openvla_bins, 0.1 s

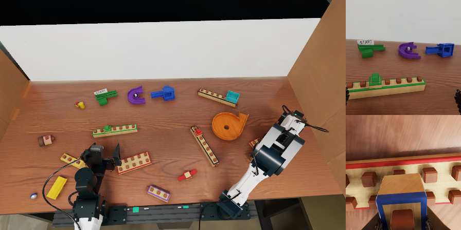R 450 162 984, -1 57 82, 45 74 -50, 31. L -278 133 869, 9 -77 64, 99 3 -11, 103. Camera 964, 0 -56 -83

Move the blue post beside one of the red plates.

128 129 129 128 128 128 0 128 128 128 128 128 128 255
